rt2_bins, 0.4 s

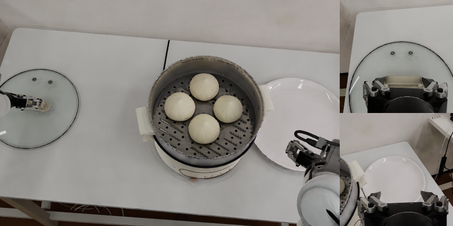R 467 -345 260, 64 -19 -75, -29 -96 0, 89. L 608 451 57, 52 -5 -85, -9 -100 0, 86. Camera 111 -53 1089, 44 6 -90, 13 -99 0

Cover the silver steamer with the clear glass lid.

0 128 129 129 128 128 128 1 125 107 188 129 129 125 131
